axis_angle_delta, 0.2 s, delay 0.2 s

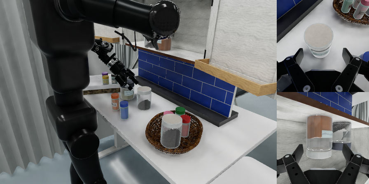R 449 -71 384, 74 57 -36, -62 79 -1, 86. L 324 -25 125, 42 -60 -69, -82 -57 0, 87. Camera -215 -819 519, 53 75 -41, 82 -58 0

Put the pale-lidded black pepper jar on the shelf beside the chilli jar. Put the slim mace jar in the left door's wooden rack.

right position: -7.0 -1.4 -11.2; rotation: 0.59 -0.50 -0.63 4.4; gripper: 8.7
left position: -8.4 5.4 -0.6; rotation: -0.78 -0.62 0.02 5.4; gripper: 6.3
